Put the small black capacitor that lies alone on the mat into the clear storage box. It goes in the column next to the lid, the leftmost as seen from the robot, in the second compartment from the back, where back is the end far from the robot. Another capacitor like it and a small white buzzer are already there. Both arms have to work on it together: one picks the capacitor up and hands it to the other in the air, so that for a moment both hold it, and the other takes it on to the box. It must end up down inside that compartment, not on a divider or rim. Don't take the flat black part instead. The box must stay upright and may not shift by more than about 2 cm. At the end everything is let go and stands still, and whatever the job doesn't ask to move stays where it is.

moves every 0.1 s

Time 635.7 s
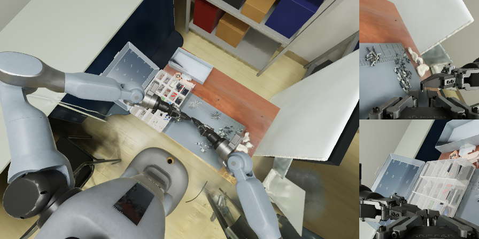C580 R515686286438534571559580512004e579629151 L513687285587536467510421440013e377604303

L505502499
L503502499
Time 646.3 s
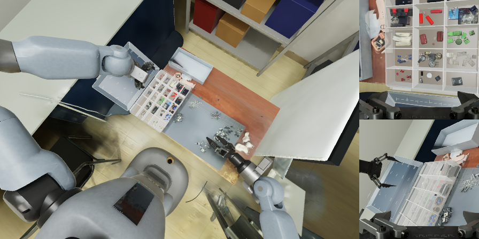C580 R535674264439535571559580512103e577610129 L459692341519595523448530420102e380564295

hold
hold
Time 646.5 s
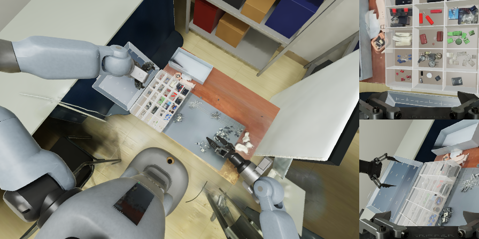C580 R535674264439535571559580512103e577610129 L459692341519595523448530420102e380564295

hold
hold
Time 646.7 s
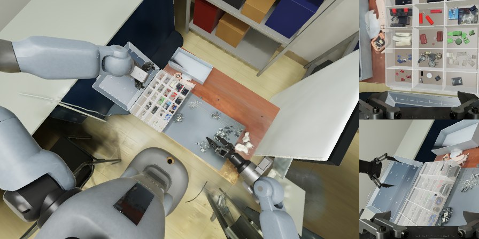C580 R535674264439535571559580512103e577610129 L459692341519595523448530420102e380564295

hold
hold
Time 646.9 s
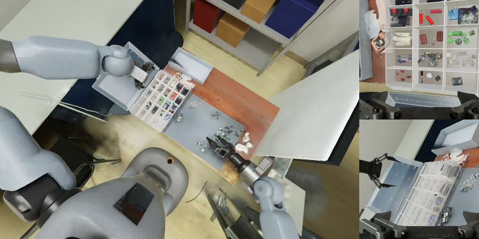C580 R535674264439535571559580512103e577610129 L459692341519595523448530420102e380564295

hold
hold
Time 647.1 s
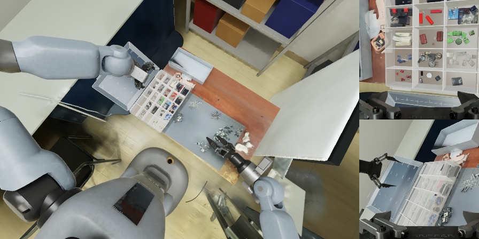C580 R535674264439535571559580512103e577610129 L459692341519595523448530420102e380564295

hold
hold
